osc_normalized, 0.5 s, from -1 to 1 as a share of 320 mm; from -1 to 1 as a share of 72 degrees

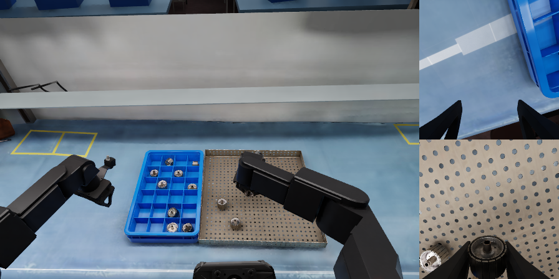R 540 -101 66, 8 -4 -100, -38 -93 0, 35. L 470 385 131, 5 -2 -100, -41 -91 0, 59. Camera -20 20 843, 73 2 -68, 0 -100 -3

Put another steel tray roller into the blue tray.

[-0.001, 0.000, -0.002, 0.000, 0.000, 0.000, 1.00, 0.000, 0.000, 0.000, 0.000, 0.000, 0.000, -0.20]
